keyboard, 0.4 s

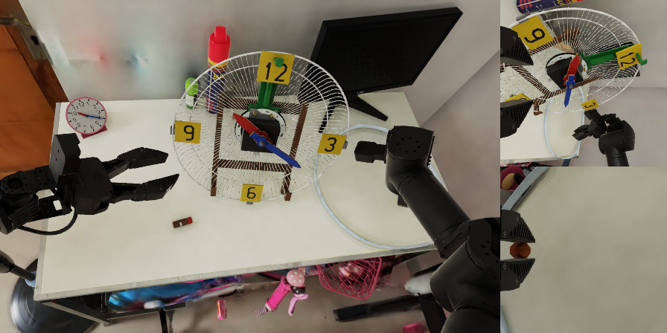R 563 835 374, 41 88 -23, 44 3 90, 21. L -74 614 311, 80 36 47, 51 0 -86, 45. Camera 893, 13 87 47, 99 -14 0

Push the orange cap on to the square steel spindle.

R> a27 r18 w1 q11 j11 x21
